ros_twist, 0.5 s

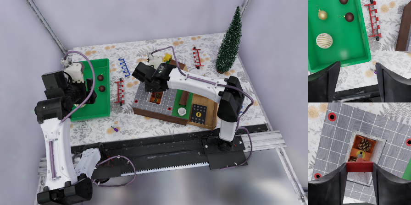R 290 6 161, 63 -3 -78, -5 -100 0, 42. L 233 303 250, 73 -14 -66, -18 -98 1, 63. Camera -167 44 881, 46 -3 -89, -11 -99 -2

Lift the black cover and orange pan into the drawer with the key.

right_twist: {linear: {x: 0.002, y: -0.007, z: 0.102}, angular: {x: -0.02, y: 0.00, z: 0.00}}
right_gripper: {position: 0.000}
left_twist: {linear: {x: 0.000, y: 0.000, z: 0.000}, angular: {x: 0.00, y: 0.00, z: 0.00}}
left_gripper: {position: 0.064}
